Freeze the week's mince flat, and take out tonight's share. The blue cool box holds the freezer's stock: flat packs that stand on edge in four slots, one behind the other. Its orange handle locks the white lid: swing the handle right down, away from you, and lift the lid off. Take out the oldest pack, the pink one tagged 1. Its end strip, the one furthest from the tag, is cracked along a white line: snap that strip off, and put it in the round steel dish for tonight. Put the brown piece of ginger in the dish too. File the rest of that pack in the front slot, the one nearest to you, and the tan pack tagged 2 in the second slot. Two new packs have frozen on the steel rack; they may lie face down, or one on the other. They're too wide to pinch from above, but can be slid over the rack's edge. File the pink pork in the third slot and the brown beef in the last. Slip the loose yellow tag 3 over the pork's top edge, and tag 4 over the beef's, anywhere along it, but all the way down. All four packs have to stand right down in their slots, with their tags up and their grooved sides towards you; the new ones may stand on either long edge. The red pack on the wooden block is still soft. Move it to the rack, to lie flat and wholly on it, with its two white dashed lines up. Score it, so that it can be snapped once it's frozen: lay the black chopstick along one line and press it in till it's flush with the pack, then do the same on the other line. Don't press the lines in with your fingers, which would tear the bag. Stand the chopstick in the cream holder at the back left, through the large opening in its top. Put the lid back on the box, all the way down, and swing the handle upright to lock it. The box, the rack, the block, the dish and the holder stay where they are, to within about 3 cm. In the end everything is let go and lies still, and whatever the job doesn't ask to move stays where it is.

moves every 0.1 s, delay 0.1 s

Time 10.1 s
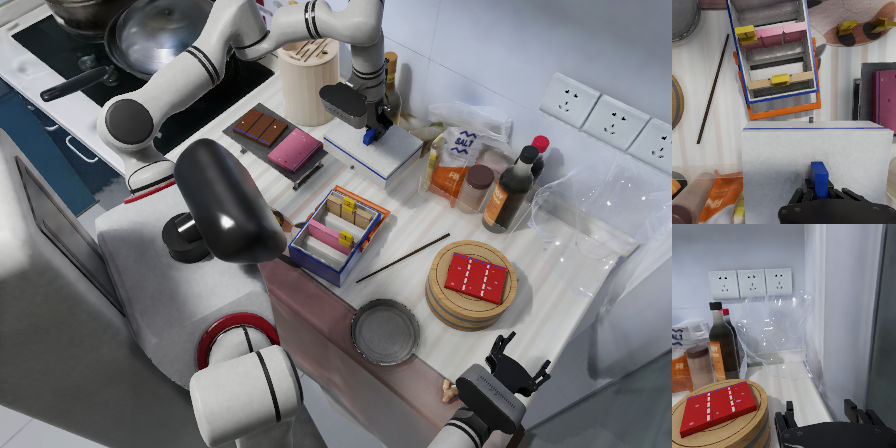C557 R586710325567527569571504430063e479700271 L524700442511598516419499558014e465633436

L506535508501488499490
L501547503501495500490
L499548499e498533501
L499542500e497530500
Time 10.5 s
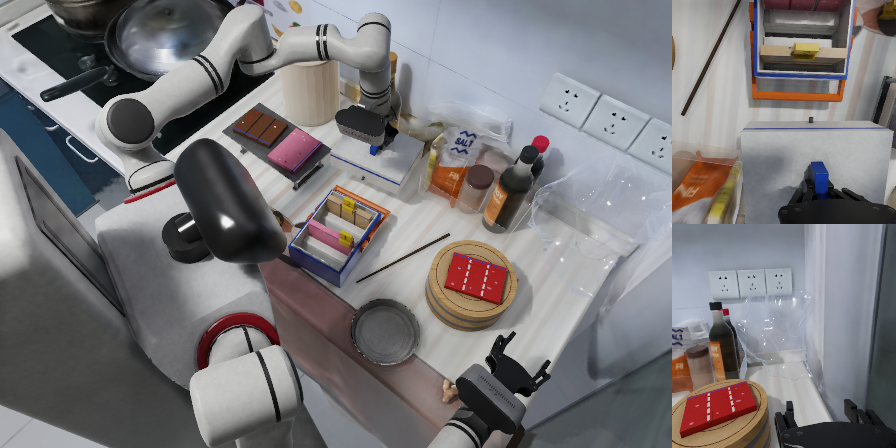C557 R586710325567527569571504430063e479700271 L525717444510598518413499549014e466641435

L500530500
L500520500
L501515500
L500514500
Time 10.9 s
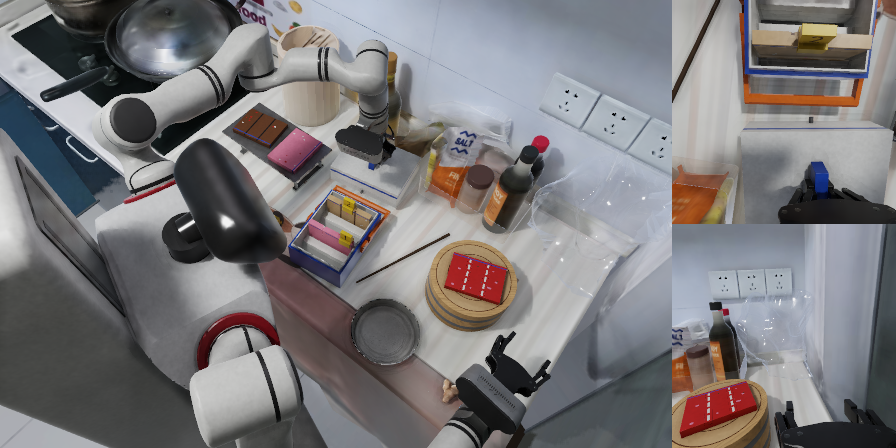C557 R586710325567527569571504430063e479700271 L525727444510598518413500549014e466648434

L500508500500500500520
L500503501500500500520
L500500501500500500516
hold
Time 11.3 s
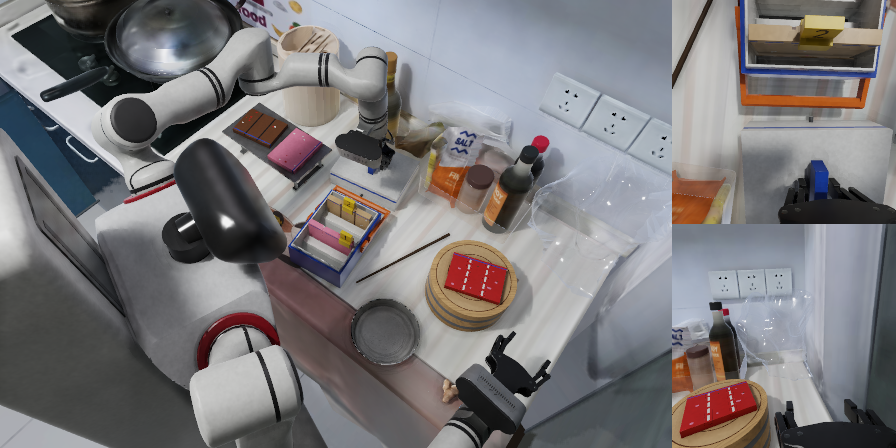C557 R586710325567527569571504430063e479700271 L525729444510598518413500549032e465649434

hold
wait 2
L496496492
L492493484
L490492480
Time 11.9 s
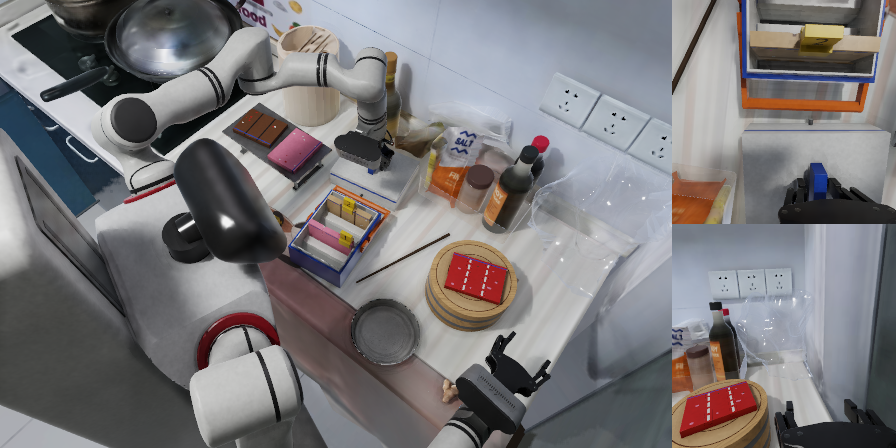C557 R586710325567527569571504430063e479700271 L524727441510598518413500549032e465649435

L489492481
L490491481
L490491481
L490491481
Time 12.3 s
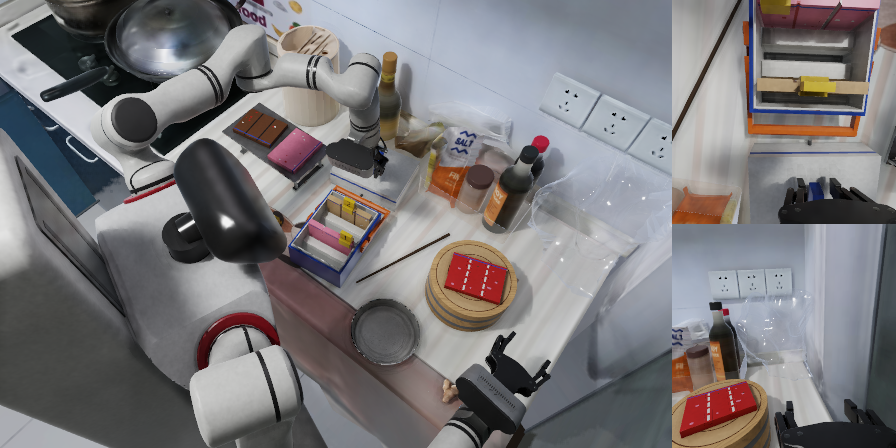C557 R586710325567527569571504430063e479700271 L520724433510598518413500549032e464649436

L490491481
L490491480
L491491480
L491491480
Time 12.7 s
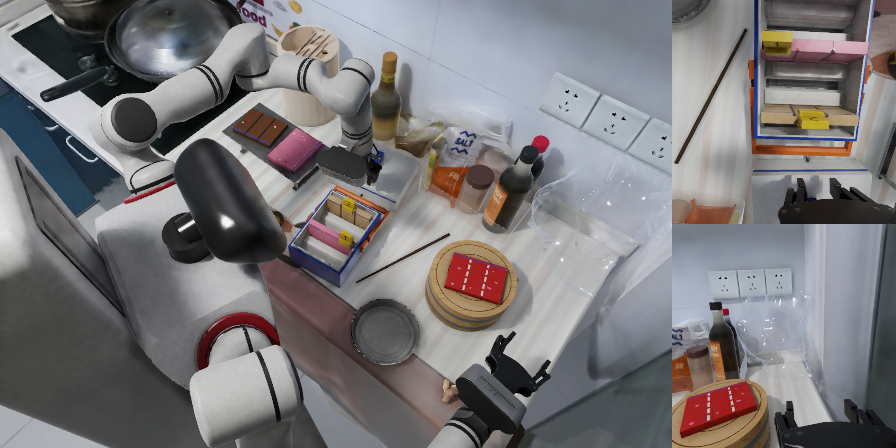C557 R586710325567527569571504430063e479700271 L516720425510598518413500549032e464648436

L491491479
L490491479
L490491479
L491491479
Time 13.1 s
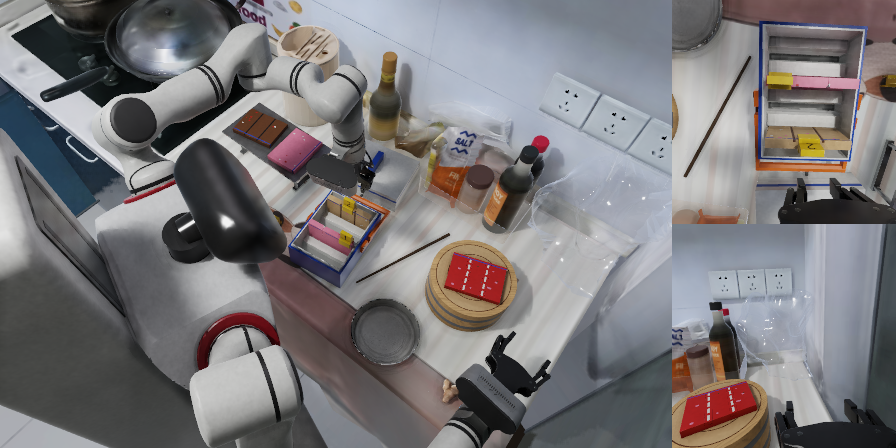C557 R586710325567527569571504430063e479700271 L512716417510598518412500548032e466647434

L491491479
L491491479
L490491479
L490491479e506487495
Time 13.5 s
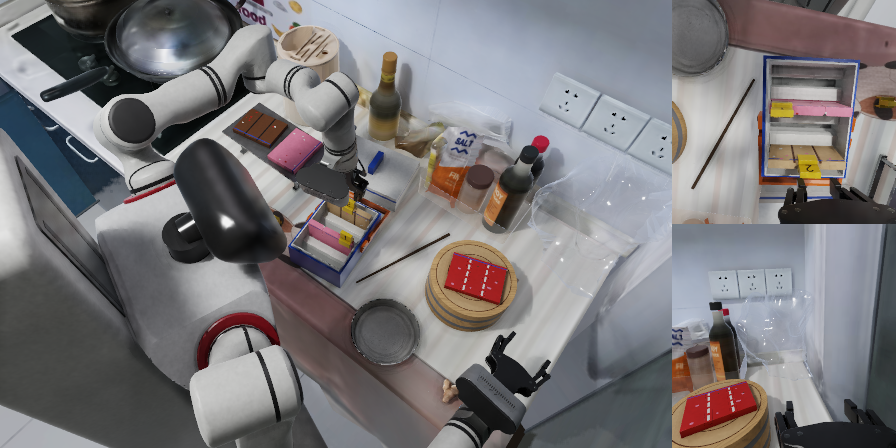C557 R586710325567527569571504430063e479700271 L508713409510598518412500548032e468645432

L490491480e506483495
L492490481500504500500
L492489481500507500500
L492487483499520502500
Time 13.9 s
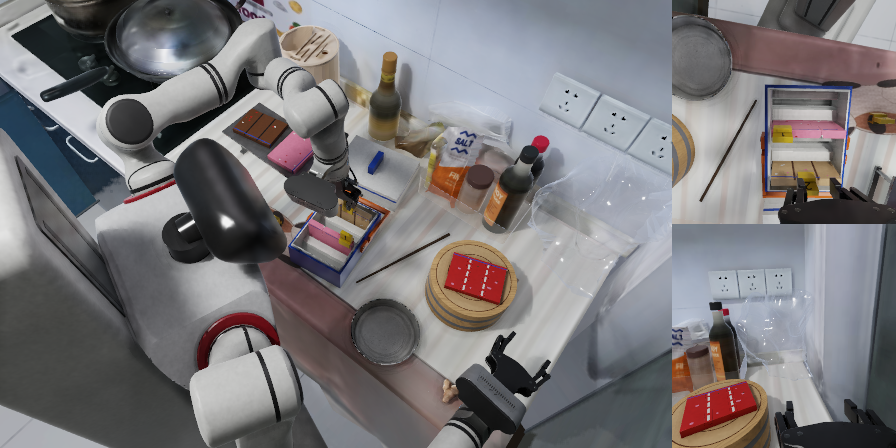C557 R586710325567527569571504430063e479700271 L504709401510598518415500552032e470640431

L493485485498533503500e495481507
L496484491497538502500e489480513
L498484495498541501500
L499486498498541501500
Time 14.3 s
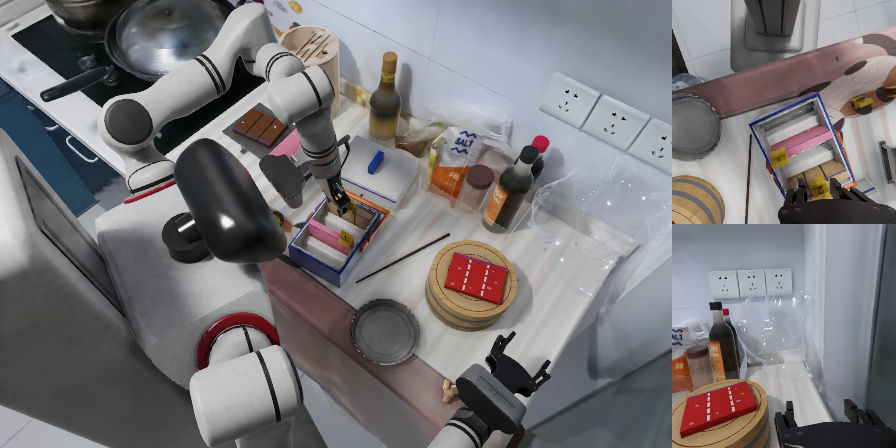C557 R586710325567527569571504430063e479700271 L502702396514599508457499590032e468636433

L499487499498541500500
L501487502498540498500
L501487503499541497500
L506489513499528498500
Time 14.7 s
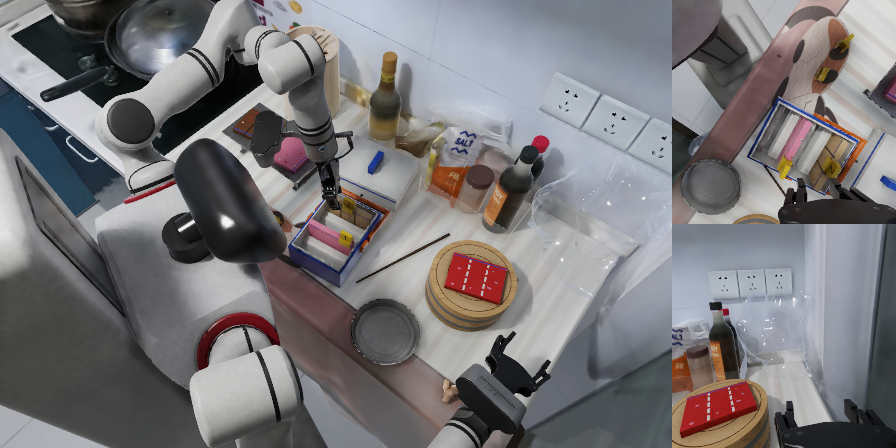C557 R586710325567527569571504430063e479700271 L502697396517598496521500598032e462635438

L510490522499515499500
L516496536500487501500
L520501545500463503500
L512502528501476503500
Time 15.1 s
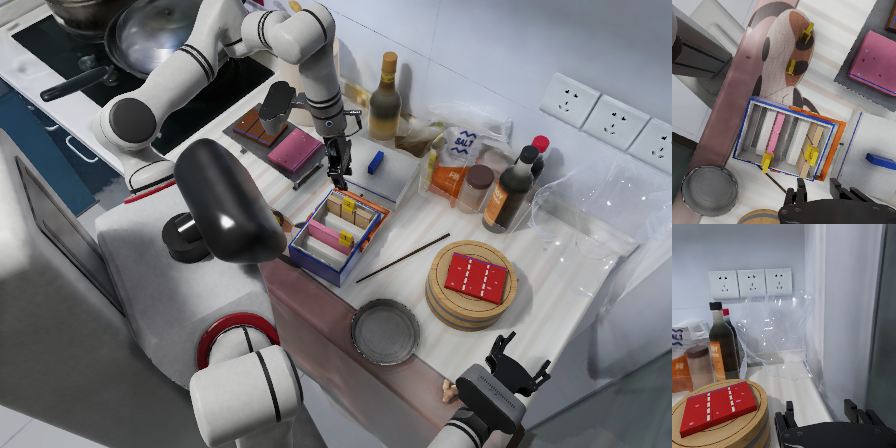C557 R586710325567527569571504430063e479700271 L509695410516599497507502600032e458634441

L503500508501495501500
hold
hold
L509502520500481500500
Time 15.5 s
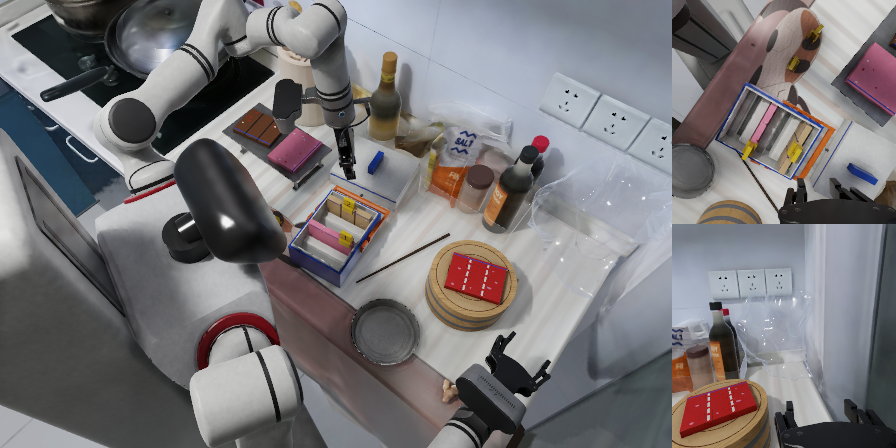C557 R586710325567527569571504430063e479700271 L510695412515599499502501600032e459633441

L519503540501463501500
L523502550502457500500
L523502547502457499500
L523504546503458498500
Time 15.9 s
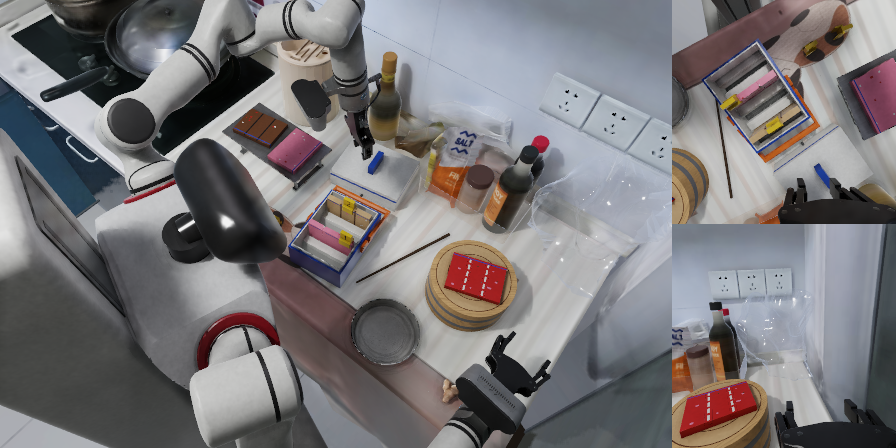C557 R586710325567527569571504430063e479700271 L518696431513599509445500583032e462632439

L523506544503460497500
L517515530502472497500
L511525516502483498500
L505541505501491500500
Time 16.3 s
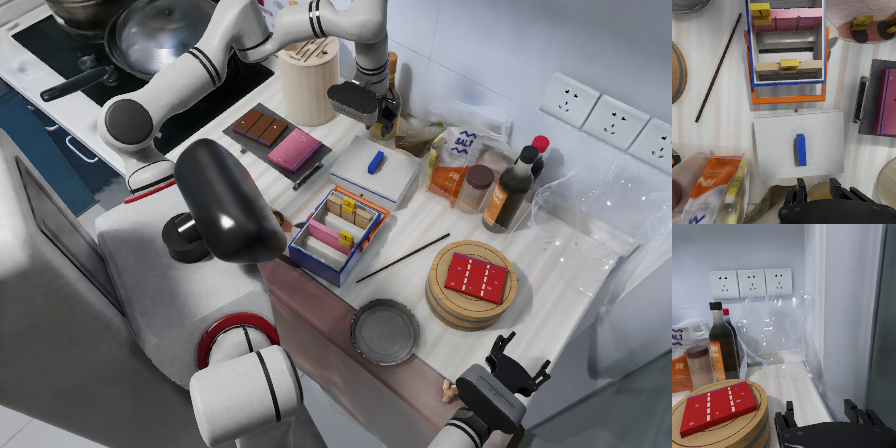C557 R586710325567527569571504430063e479700271 L525702444511598517414500551032e466634435

L502552500500497500500
L500550498
L499543500
L499530500
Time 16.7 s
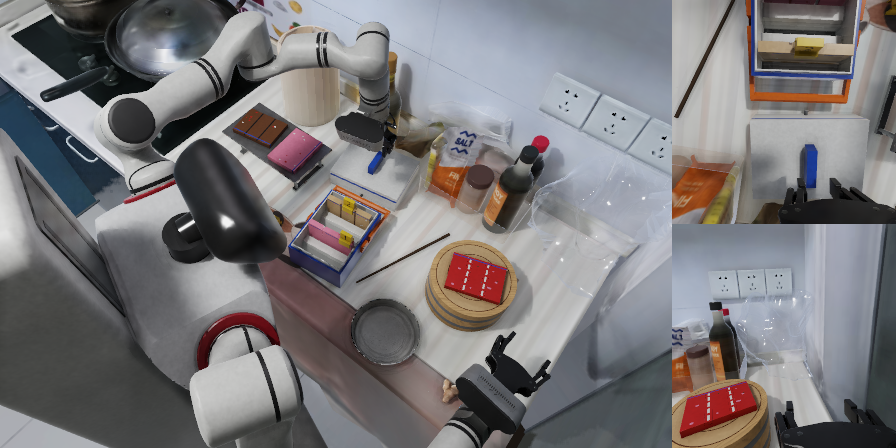C557 R586710325567527569571504430063e479700271 L526721444510598518413500549032e466643435

L499521499
L501515499
L500515500
L499509501
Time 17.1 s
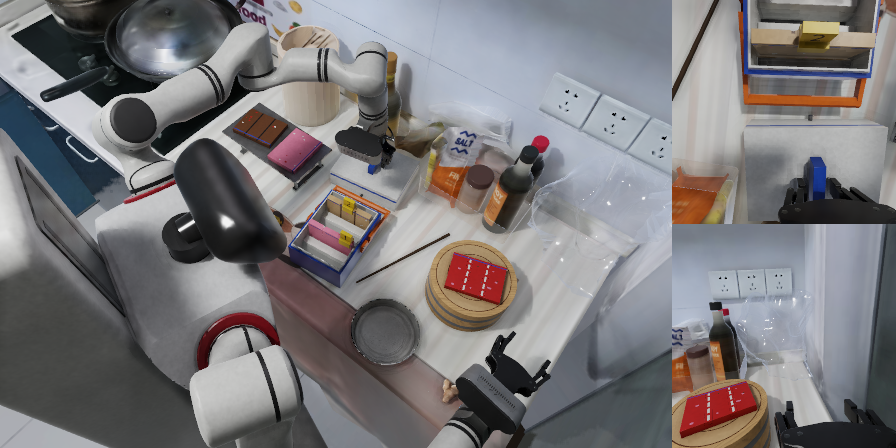C557 R586710325567527569571504430063e479700271 L526728444510598518413500549032e465648435

L499504500
Le501505498
hold
hold
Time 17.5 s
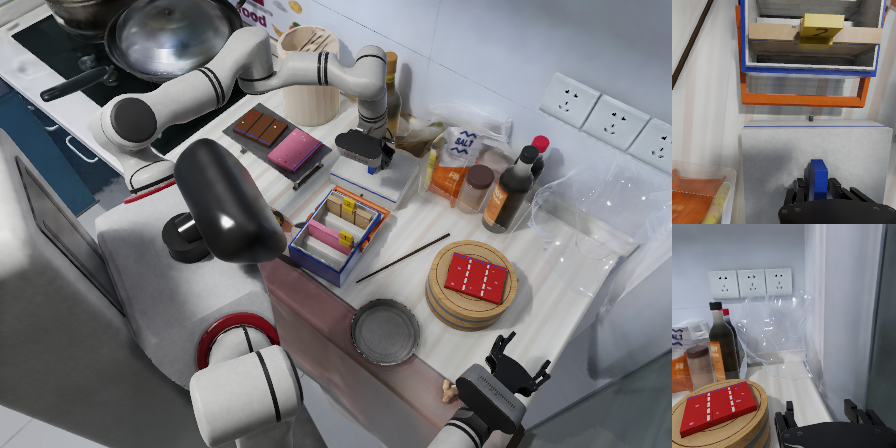C557 R586710325567527569571504430063e479700271 L525729444510598518413500549032e465649435

hold
hold
hold
L499484499
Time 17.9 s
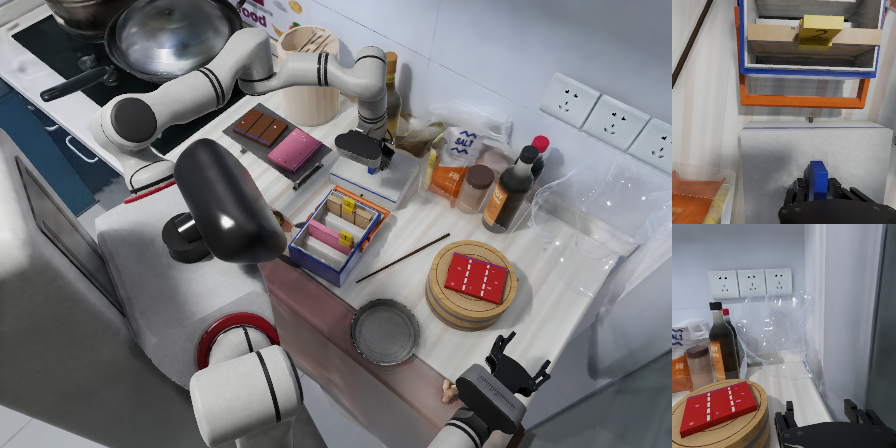C557 R586710325567527569571504430063e479700271 L525729444510598518413500549032e465648435

L498468497
L498456493500503500500
L495453490500505501500
L490464478500517504500
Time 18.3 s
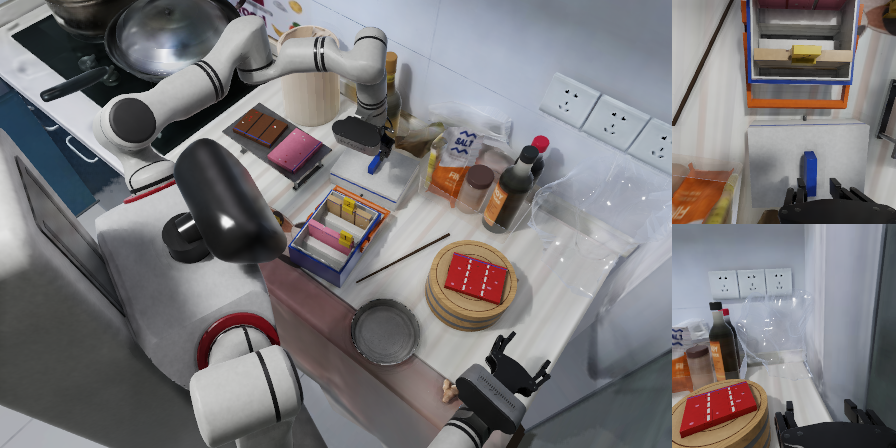C557 R586710325567527569571504430063e479700271 L523714441510598517415499552032e465643436

L486477468500527506500
L481491459499534507500
L480498456499538508500
L479501454498539508492
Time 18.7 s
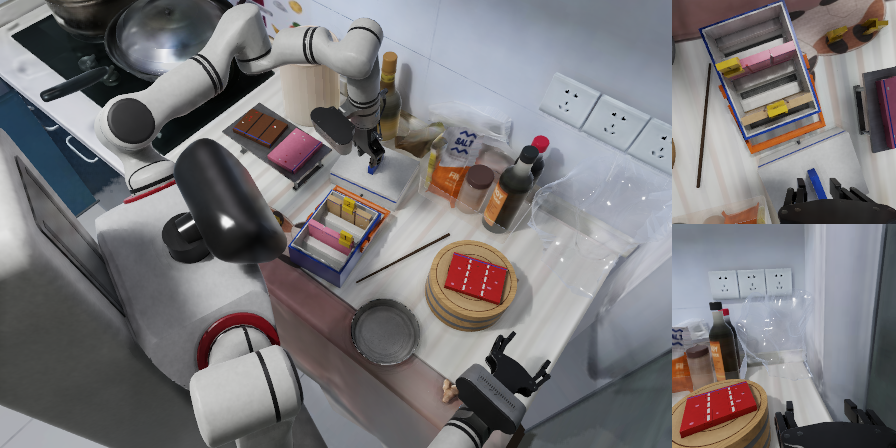C557 R586710325567527569571504430063e479700271 L517708426507599512450493586032e466639436

L480501454498540507492
L480501454497540506494
L480501453497540505500
L481501455497538504500
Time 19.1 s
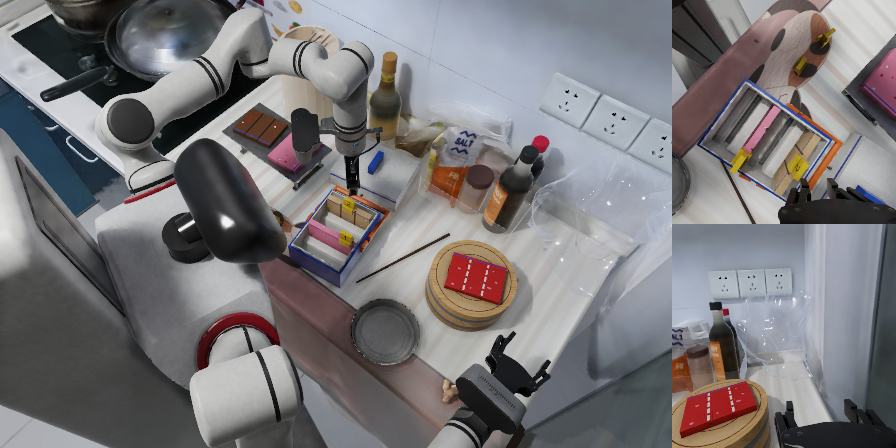C557 R586710325567527569571504430063e479700271 L508709406503600506508494600025e468640433

L482500457496537504500
L486500466497529503500
L489500475498521502500
L494500487499511501500
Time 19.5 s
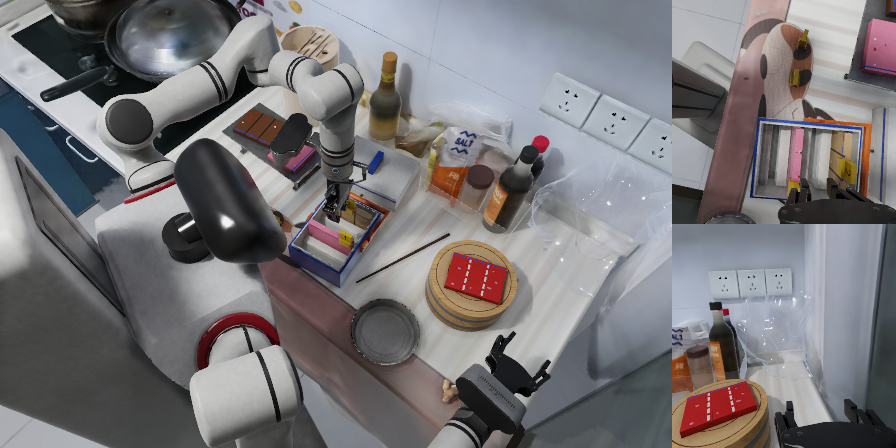C557 R586710325567527569571504430063e479700271 L502709392500600501550499587025e470641430

L499500496
hold
hold
L508504494500500500505
L515509488500500500505
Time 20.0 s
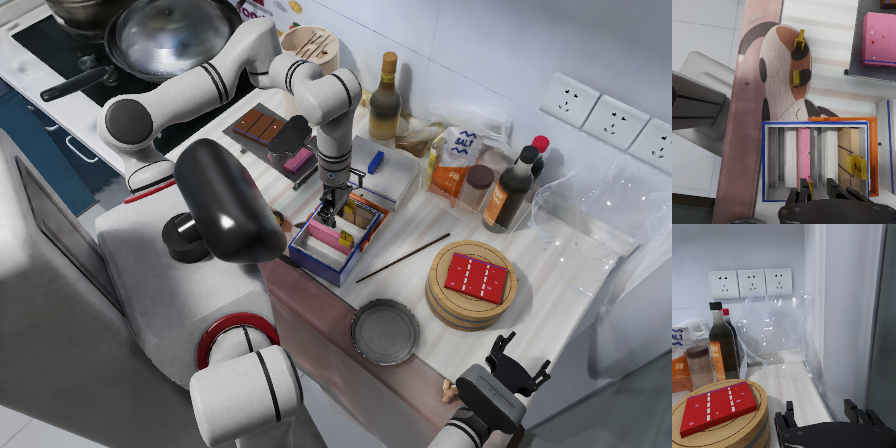C557 R586710325567527569571504430063e479700271 L503709391500600500551500586026e472642428

L513516488
L508520492
L503523496
L501524499
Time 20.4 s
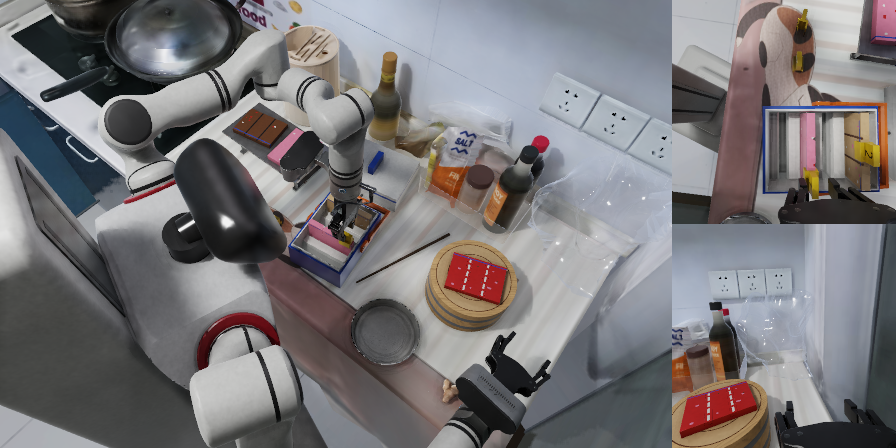C557 R586710325567527569571504430063e479700271 L507717387500600500552500586029e474645425

L500522500
L500519499
L500511499
L500504500
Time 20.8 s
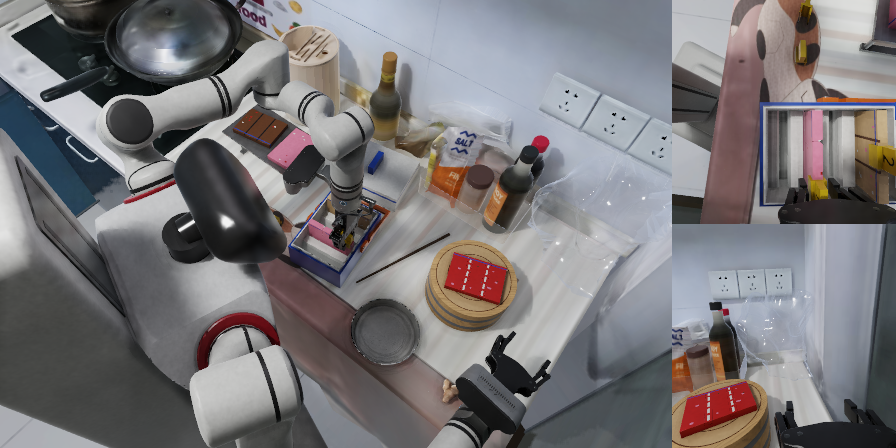C557 R586710325567527569571504430063e479700271 L507724387500600500552500586029e473649425

L500501500500500500471
L500500500500500500471
L500500500500500500483
L500500500500500500482
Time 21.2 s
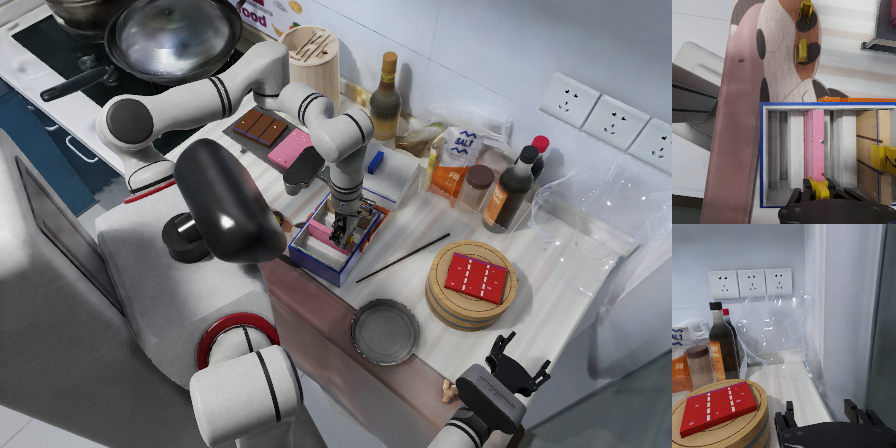C557 R586710325567527569571504430063e479700271 L507724387500600500552500586019e474648425

L500500500500500500482
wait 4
L500485500
L500470500
L501458500
Re498495484 L501455501
Re497493480 L501452501499506499490
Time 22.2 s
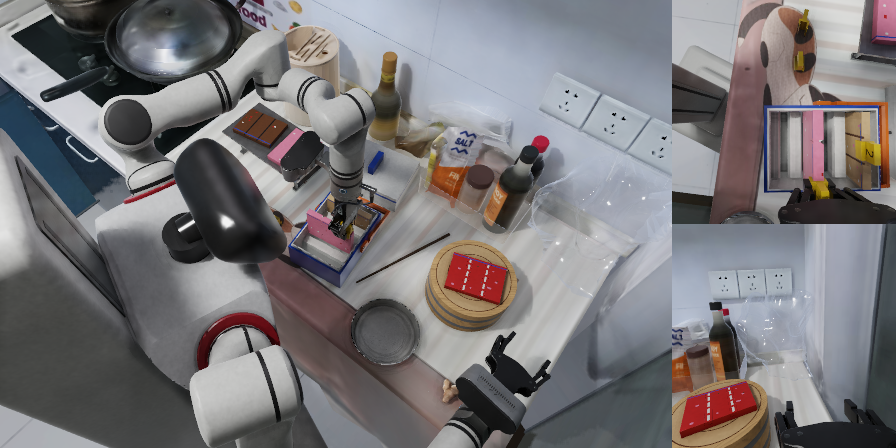C557 R586710326566527570572504430063e479700270 L507710387499600500552500586019e474641425

R501500496 L500450501499512498490
L499466503498526496490
R499501502 L498482504498538494490
Re499493483 L497492507498543493490e483495522
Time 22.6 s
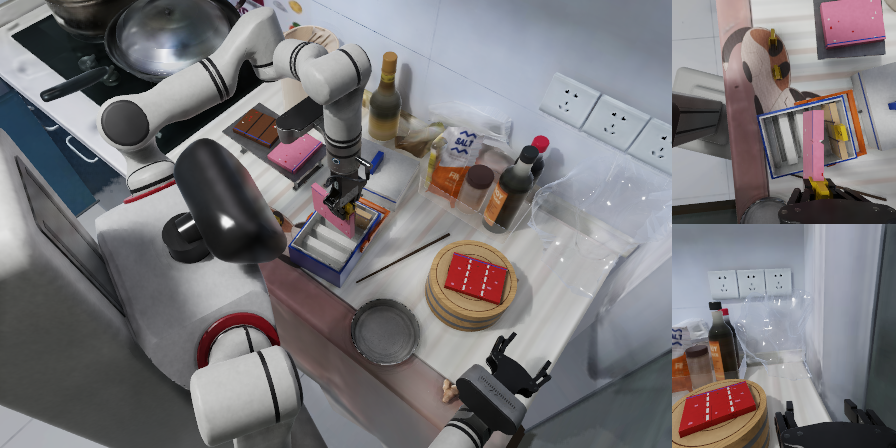C557 R586710325567527569571503430063e479698266 L506696388504600497580498560019e472633427

Re498492481 L497494506498545491490e480497523
R487492506497495501470 L497496507499545491490
R473484519494489502470 L497497506499546491490
R464478526492484501480 L497498505499545490490
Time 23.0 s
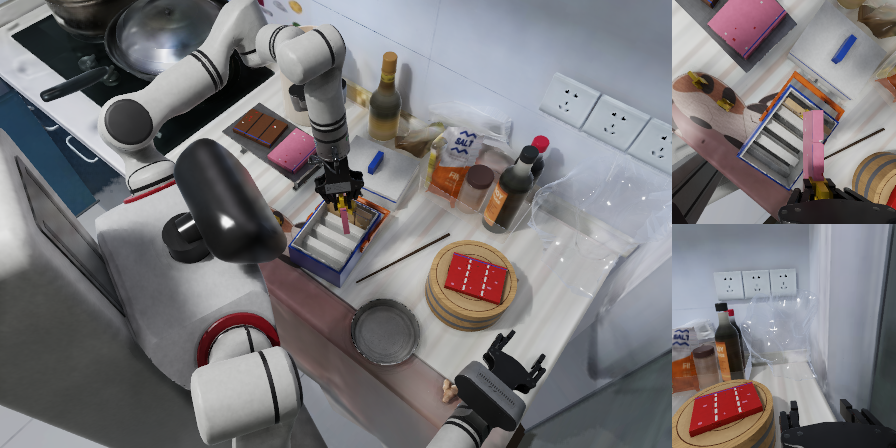C557 R582706328561531573576503435037e481695260 L505694390512599489599487492019e465635435

R461478527491482501500 L497498506499544490490
R460476530492481501500 L497499506500544489490
R459475530492481500500 L497499505501544488490
R458475530493480500500 L496499505503544486490
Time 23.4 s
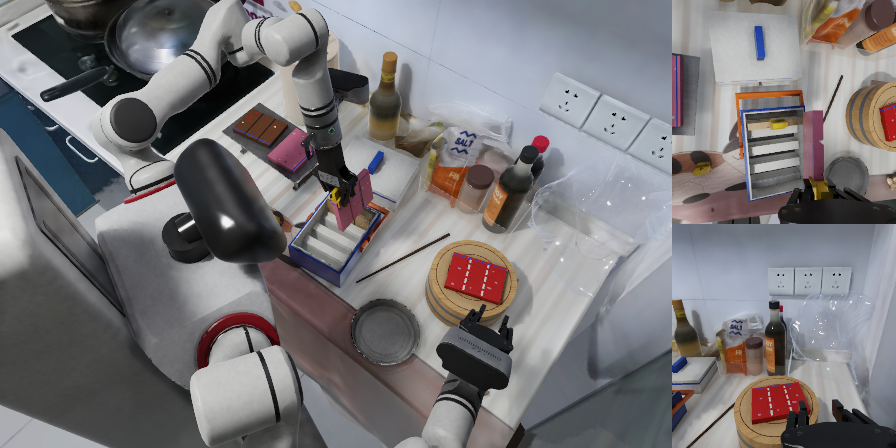C557 R566696339542540581589498455033e491689252 L504693392518596479566473430019e458640442

R458475530494480501500 L497499505503543485490
R458478530494478501500 L497500506504543484490
R456481531494476501500 L497499505504542483490
R460489529494475502500 L496499505505542482490
